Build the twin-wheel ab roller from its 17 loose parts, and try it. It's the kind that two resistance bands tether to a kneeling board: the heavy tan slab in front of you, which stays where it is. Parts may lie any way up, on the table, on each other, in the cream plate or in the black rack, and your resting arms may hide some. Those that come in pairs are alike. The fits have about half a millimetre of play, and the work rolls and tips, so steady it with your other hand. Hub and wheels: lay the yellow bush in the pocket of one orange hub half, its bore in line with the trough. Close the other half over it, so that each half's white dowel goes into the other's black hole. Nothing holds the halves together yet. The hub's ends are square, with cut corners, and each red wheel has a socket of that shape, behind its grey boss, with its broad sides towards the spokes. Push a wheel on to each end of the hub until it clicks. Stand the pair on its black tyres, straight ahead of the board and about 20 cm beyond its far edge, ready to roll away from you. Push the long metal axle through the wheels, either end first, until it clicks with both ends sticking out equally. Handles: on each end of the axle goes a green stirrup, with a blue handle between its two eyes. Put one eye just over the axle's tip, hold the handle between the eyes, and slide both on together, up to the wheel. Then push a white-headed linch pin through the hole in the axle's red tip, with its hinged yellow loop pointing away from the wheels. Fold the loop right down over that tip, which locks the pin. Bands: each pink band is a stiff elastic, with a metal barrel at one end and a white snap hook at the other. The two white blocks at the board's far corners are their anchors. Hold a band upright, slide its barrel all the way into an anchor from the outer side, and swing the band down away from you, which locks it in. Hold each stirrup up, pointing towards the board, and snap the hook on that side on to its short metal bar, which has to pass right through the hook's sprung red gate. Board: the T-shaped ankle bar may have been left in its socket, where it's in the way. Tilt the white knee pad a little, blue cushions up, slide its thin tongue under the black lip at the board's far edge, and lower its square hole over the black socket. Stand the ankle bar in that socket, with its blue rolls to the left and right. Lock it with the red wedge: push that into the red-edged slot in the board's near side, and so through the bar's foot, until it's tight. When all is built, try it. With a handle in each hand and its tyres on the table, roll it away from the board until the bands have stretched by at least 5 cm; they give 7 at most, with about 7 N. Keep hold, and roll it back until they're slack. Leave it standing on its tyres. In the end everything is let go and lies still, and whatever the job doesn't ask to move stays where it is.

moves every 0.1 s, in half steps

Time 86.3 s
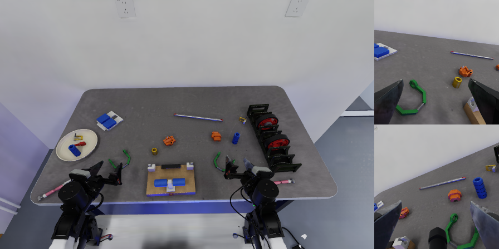C549 R545663348474511596586548518088 L422670345526519595596480478088

R499506509494506502500 L504500507501508502500
R496510520489512504500 L509500514501516502500
R498514537481522506500 L520498523506528504500
R499512547479530507500 L527496529509538508500
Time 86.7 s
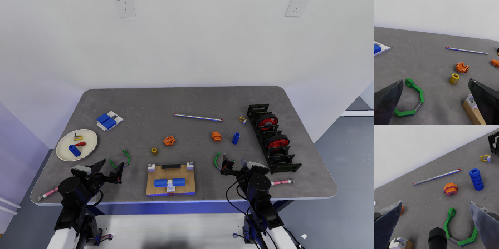C549 R543667352481523595586551506088 L423672348535522591593479469088

R500512551477534508492 L530494532513542508464
R499510553478534510492 L530490532515544507464
R497514554476534510500 L528488533518544509478
R497518552476534510500 L526492533518542509500
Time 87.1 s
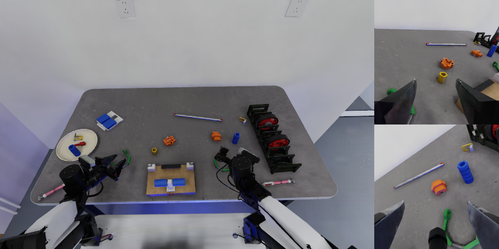C549 R542670360496537593583552482081 L428674353555522581583481448053

R496522550474534511500 L527500531516542509500
R497526547472534510500 L527506531513542508500
R497530546469534509500 L526512531511542509500
R498534543468532507500 L527516529511542507500
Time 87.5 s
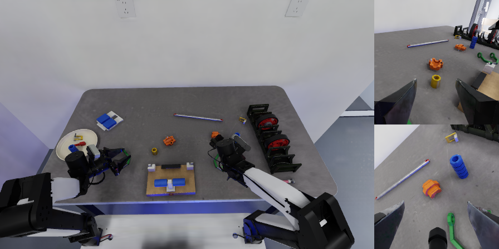C549 R540674371513555582572551454081 L433677360575520563565488425052

R497536541468532507500 L527522524509544508500
R499536540468534507500 L527528523506544506500
R501536540468534507500 L527534523504544505500
R502536537466534505500 L526536521504544505500
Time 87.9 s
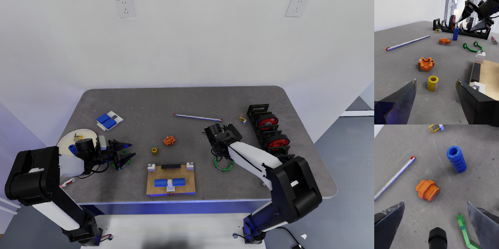C549 R538679381525570567558544432081 L437681367589521541543494410052

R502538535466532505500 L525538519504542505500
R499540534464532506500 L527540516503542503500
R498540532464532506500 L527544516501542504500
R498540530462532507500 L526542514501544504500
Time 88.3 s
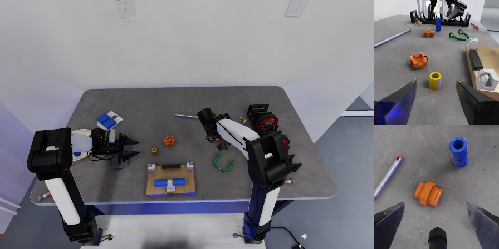C549 R536683391532583546541532415081 L441689374595525517518498402052

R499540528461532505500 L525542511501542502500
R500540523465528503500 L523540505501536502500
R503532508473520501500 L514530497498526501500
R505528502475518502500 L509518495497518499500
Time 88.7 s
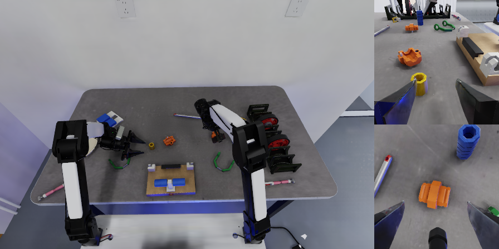C549 R534687398533590528526520405081 L444696377596526497496502400052

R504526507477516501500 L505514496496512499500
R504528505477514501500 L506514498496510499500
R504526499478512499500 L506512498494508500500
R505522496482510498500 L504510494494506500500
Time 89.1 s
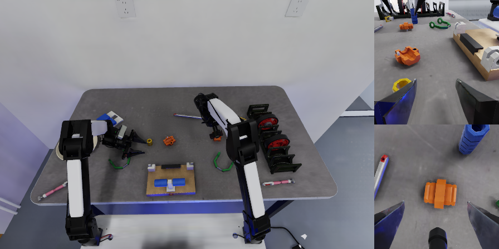C549 R533689401533593518518512402081 L445698378596527491490503401052

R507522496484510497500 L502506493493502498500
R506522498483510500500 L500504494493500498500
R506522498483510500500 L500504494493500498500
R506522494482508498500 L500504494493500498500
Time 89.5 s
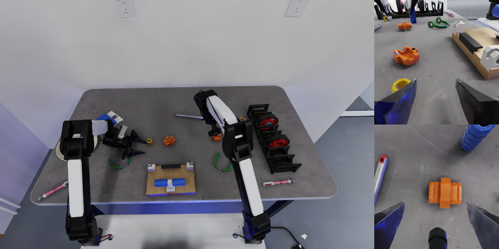C549 R532690404532594512512508401081 L445698377596527490489503401052

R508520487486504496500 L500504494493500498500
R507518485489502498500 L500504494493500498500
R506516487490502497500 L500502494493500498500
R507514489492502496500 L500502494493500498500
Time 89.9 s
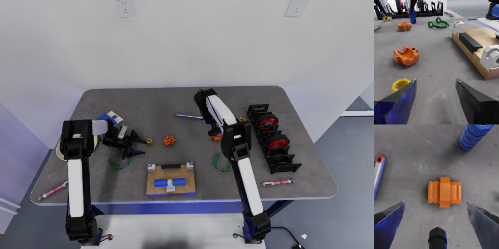C549 R532691404532594509512506401081 L445698377596527490489503401052

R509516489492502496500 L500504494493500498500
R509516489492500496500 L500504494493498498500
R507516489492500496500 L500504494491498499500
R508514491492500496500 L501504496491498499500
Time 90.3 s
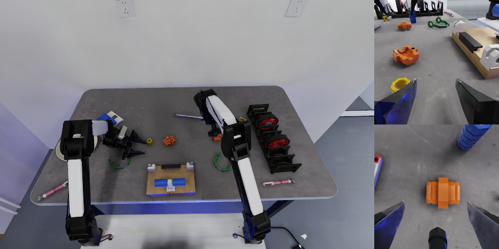C549 R532691403532594509511505401081 L445698377596527490489503401052

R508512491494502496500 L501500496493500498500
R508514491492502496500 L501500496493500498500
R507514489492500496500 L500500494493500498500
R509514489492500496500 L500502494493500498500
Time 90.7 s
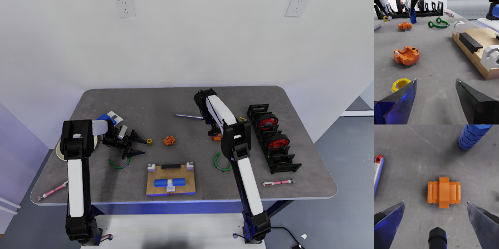C549 R532691403532594509511505401081 L445698378596527490489503401052

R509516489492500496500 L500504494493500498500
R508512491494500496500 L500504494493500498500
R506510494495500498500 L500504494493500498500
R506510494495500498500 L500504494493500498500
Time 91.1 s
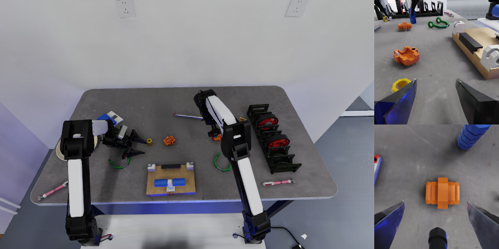C549 R533692403532594508511505401081 L445698378596527490489503401052

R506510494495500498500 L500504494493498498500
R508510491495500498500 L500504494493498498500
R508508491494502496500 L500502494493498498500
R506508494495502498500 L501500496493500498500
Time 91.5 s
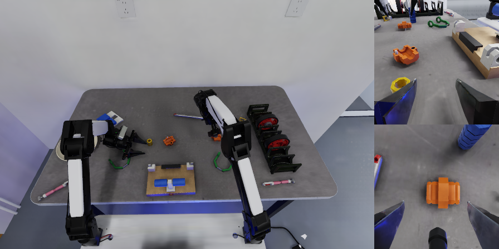C549 R532691403532594509511506401081 L445699377596527490489503401052

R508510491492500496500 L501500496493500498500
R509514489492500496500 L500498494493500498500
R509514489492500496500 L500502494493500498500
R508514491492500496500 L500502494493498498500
